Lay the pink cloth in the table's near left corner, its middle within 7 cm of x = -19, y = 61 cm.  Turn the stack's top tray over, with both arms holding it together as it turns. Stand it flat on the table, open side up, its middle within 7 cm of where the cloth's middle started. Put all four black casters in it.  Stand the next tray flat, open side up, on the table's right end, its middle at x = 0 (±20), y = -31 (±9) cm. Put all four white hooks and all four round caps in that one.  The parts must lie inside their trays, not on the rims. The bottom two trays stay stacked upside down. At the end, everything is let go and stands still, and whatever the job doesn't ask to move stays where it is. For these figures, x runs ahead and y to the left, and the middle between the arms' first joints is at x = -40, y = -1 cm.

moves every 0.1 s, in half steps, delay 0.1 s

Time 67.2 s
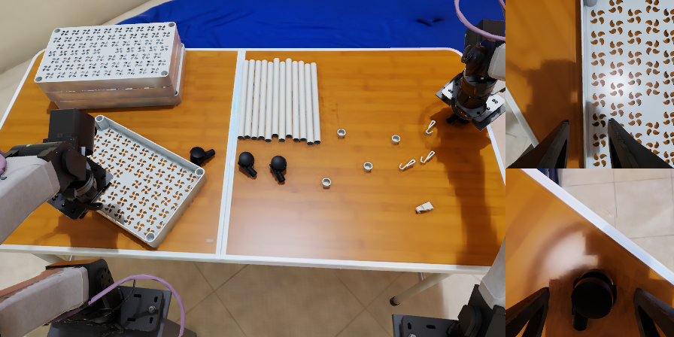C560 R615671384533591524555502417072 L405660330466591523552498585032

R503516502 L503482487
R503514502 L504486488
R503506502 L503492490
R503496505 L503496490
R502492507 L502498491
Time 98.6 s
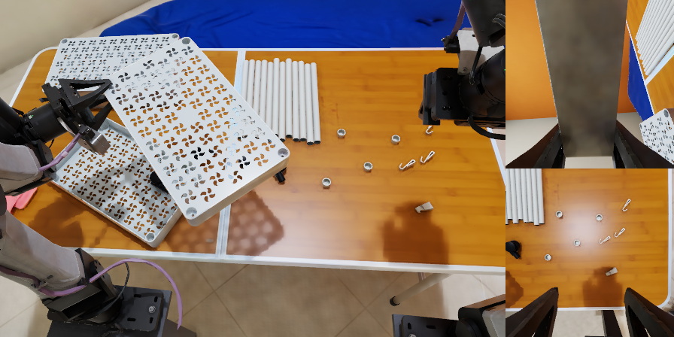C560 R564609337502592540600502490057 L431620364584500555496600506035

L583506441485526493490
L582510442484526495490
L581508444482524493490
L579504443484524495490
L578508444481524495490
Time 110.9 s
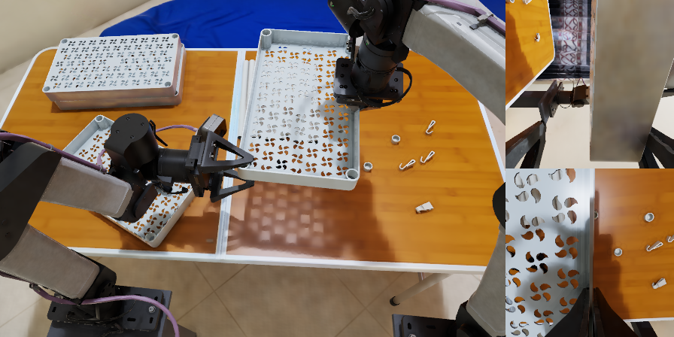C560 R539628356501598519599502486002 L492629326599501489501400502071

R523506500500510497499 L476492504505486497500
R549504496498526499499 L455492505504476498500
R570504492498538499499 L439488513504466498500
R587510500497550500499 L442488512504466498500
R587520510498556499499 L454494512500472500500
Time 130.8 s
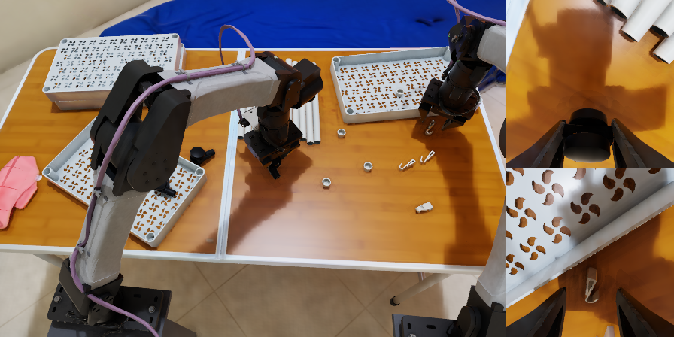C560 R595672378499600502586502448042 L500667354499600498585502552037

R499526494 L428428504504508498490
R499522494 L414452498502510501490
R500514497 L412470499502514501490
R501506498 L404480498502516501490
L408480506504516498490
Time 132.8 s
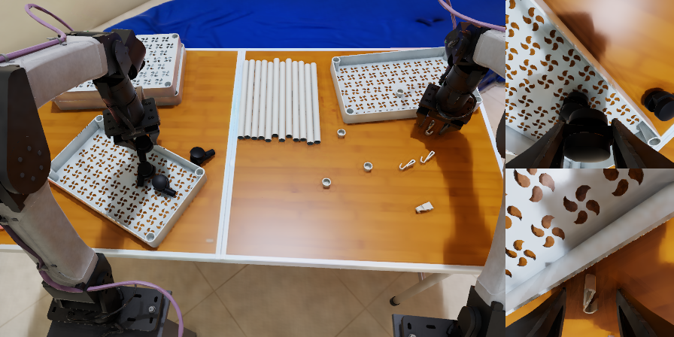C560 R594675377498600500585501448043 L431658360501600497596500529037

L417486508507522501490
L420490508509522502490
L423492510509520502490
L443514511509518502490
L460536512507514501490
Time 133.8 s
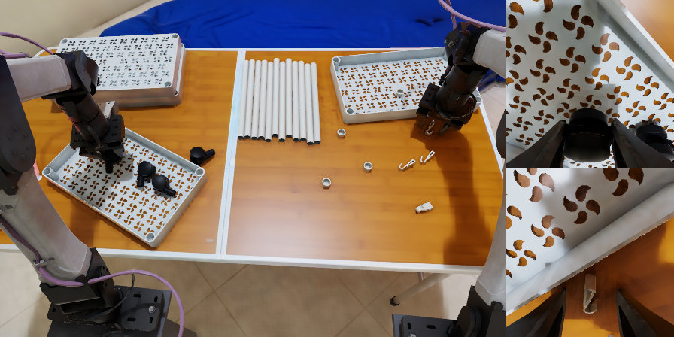C560 R594675377498600500585501448043 L412671360501600497599499517037

L494508513509502502524
L495502509506502502522
L495502503
L496484502
L496468499
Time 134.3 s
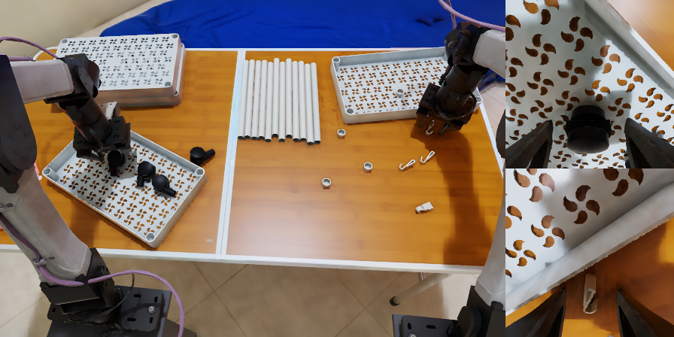C560 R594675377498600500585501448043 L412671361501600499599499516060

L500438500
L503410502504502501500
L503410502506504502500
L523420500506512502500
L545440492502520501500
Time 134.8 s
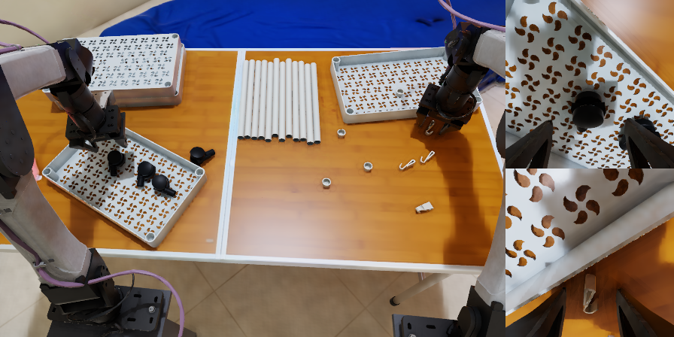C560 R594675377498600500585501448043 L412662362501600500599499515060

L567460490500530500500
L576470494502536501500
L578474498504538501500
L577474503507538501500
L577476506507538501505
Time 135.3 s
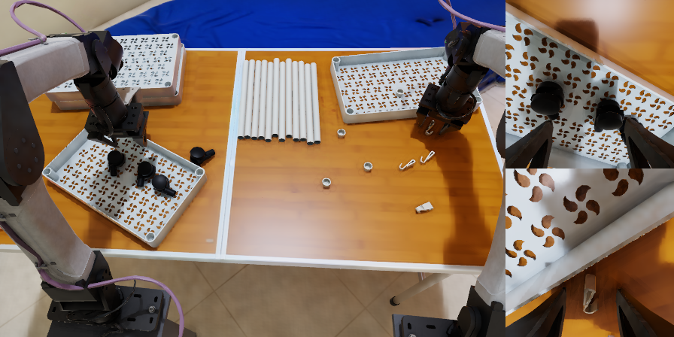C560 R594675377498600500585501448043 L427659361501600496600499492060

L578476508508538499505
L578478508508538499500
L577482506507538501500
L576486504504538501500
L569490504503534500500
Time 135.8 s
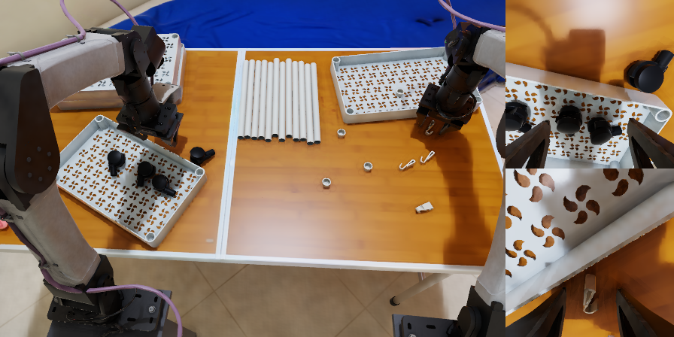C560 R594675377498600500585501448043 L444657362501600499594499466064

L550496504502526501500
L540496501502522501500
L534496502502518501500
L533494503502518501500
L527494504503516500500
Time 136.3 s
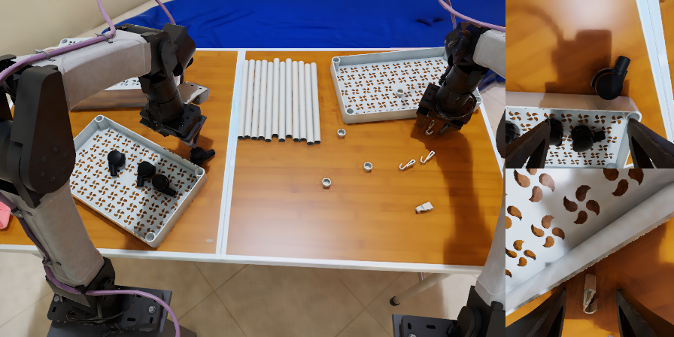C560 R594675377498600500585501448043 L453657362500600499589499454064

L523494503502512501500
L516494502502510501500
L517494504502510501500
L516496502503510500500
L517496501503510500500
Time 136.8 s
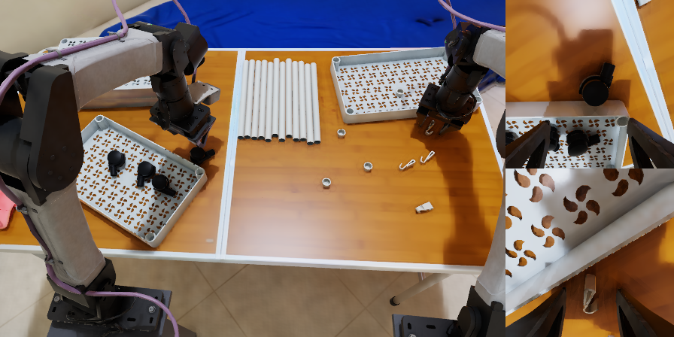C560 R594675377498600500585501448043 L457657362500600499585499448064

L516496502503508500500
L512496504502506501500
L508496506
L503494505
L502494501
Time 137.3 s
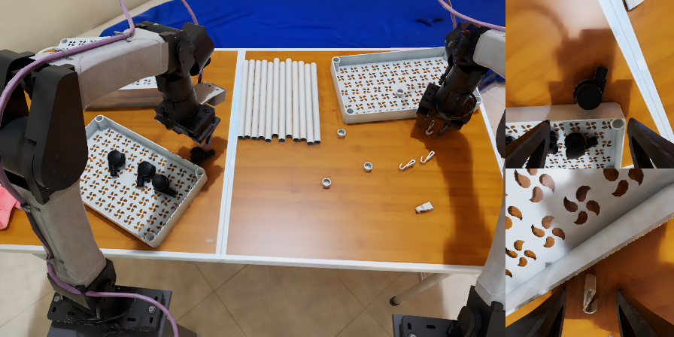C560 R594675377498600500585501448043 L459657362500600499583499445064

L502494501
L502496501
L500496503
L500496503
L499496502
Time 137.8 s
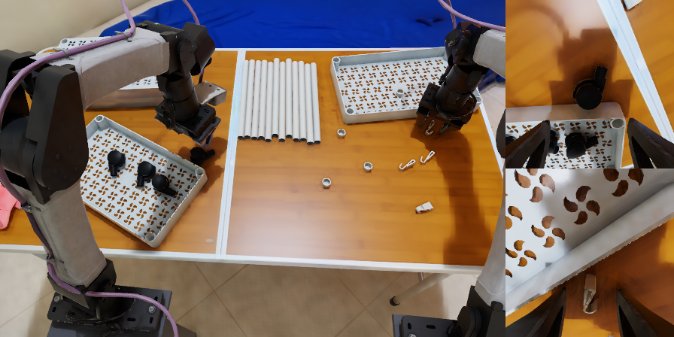C560 R594675377498600500585501448043 L460657362500600500583500444064

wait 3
R500498500500500500460 L500514500
R500498500500500500460 L500530497
R500498500500500500480 L501558493
R498502496500500500495 L501584486497500500500
R498502496500500500495 L503580490
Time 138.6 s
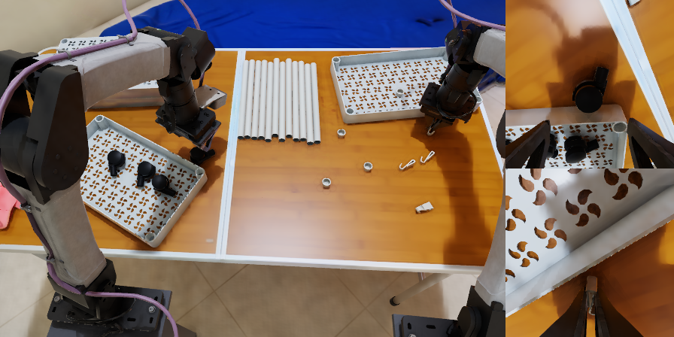C560 R595675377499600500585501448006 L459662361499600499583500444064

R498484496500500500495 L507574495
R499464494 L507564501501500498500
R497436498500498500495 L505546507
R493406502503496500495 L501536511504498498500
R492400507506494499495 L498526509
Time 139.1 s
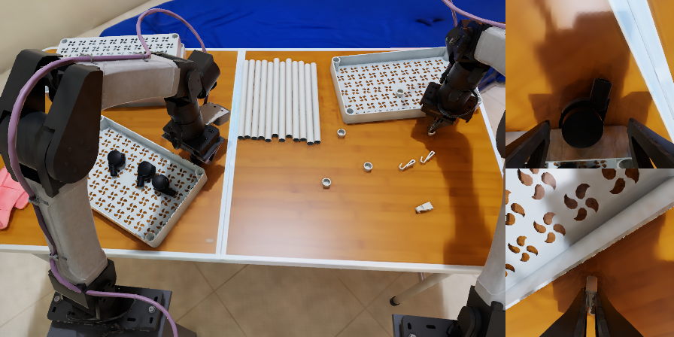C560 R595672377498600499585501448006 L460671360499600499582500443064

R474412510508484499495 L496520505
R455426515510472497495 L496518499
R432446528512460497495 L495518496
R420456539517452495495 L494520495
R418462545519448495495 L495520493
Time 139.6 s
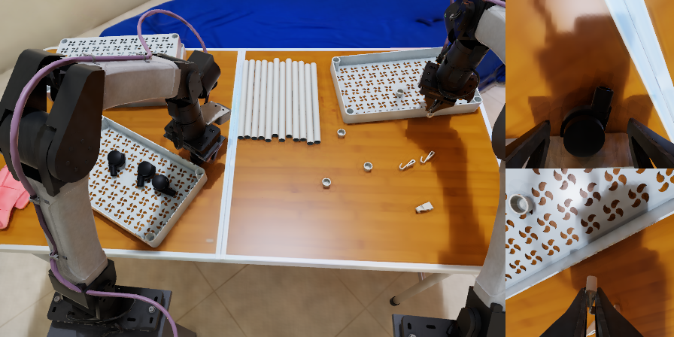C560 R588662381499600504591503458006 L460672361500600500582500443064

R423468551522448495495 L495516493
R428470558525448494495 L495510496
R429474561525448494495
R430486559522450495495
R432500556521452493495
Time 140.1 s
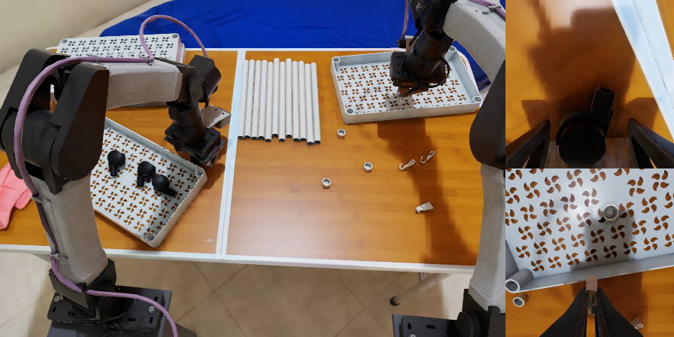C560 R572655391498599517600503492006 L460674361500600499582500443064

R448534543514462496495
R464560533508472496495
R482582526505484497495
R491598518502490497495
R493590512501492498495
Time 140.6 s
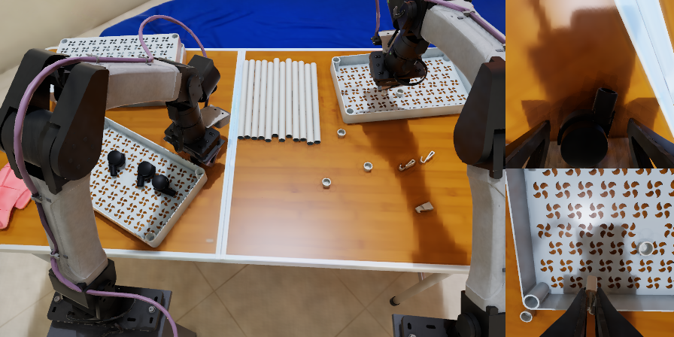C560 R565661396497597522600502507006 L460674361500600499582500443064

R493572512501494498495
R492542514504494498525
R493522512506496499525
R493498505503496500519
R493478499
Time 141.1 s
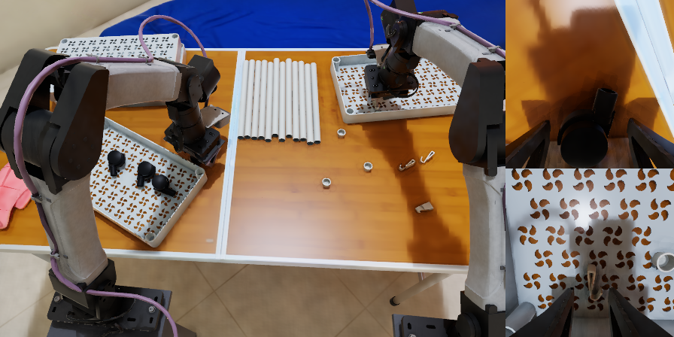C560 R565669397497597523600501508030 L460674361500600499582500443064

R491448493
R487420490498498499500
R485414490
R467424474492502501507
R452444451483506502507
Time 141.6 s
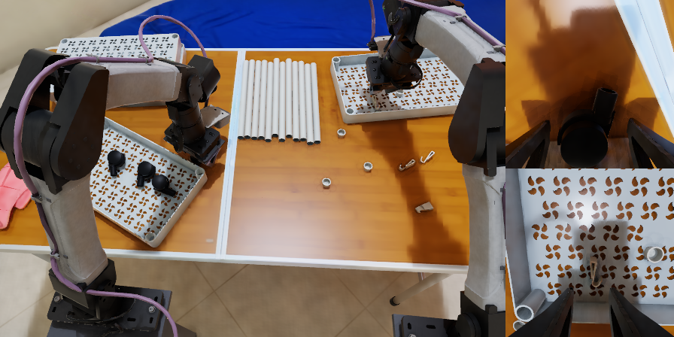C560 R565662396497598521600502508031 L460674361500600499582500443064

R440462434474510500509
R432480425470514499506
R435502425470514499506
R443524427471514498500
R452550431477512497500
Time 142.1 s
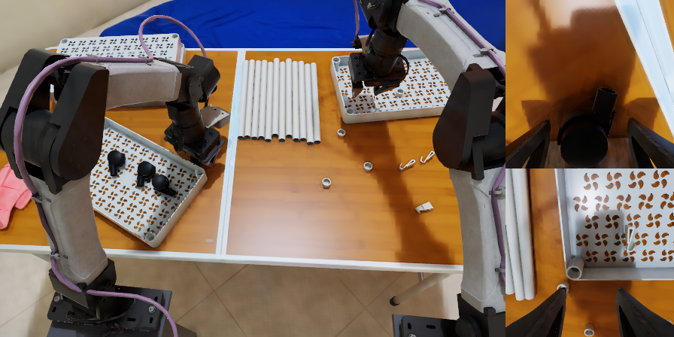C560 R551655386497600509600503503044 L460674361500600499582500443064

R457568435480510497500
R457566448491508498500
R456536475504506501500
R461512497513504503500
R473500512515504504500
